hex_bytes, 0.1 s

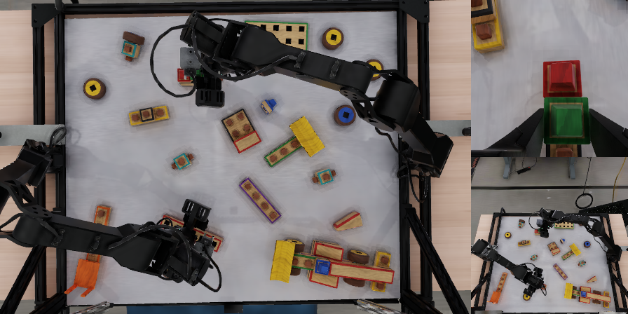R -90 795 201, -50 86 1, 1 0 100, 31. L -91 836 -195, 35 93 -13, 37 0 93, 51. Camera 858, 0 100 0, 100 0 0

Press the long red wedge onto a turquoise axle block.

7F580780B800800800FFF7FF7FF7F7800800800E41
